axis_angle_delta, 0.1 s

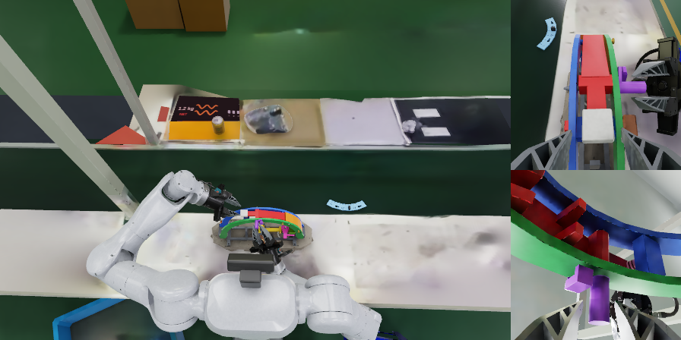R 296 0 242, 71 41 57, 0 81 -59, 22. L 345 75 280, -1 -73 -68, -100 0 2, 35. Camera -124 -32 1317, 53 4 -85, 3 -100 -2

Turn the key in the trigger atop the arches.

right position: 0.0 0.0 0.0; gripper: 2.7
left position: 0.0 0.0 0.0; rotation: -0.76 0.45 -0.47 0.1; gripper: 3.5
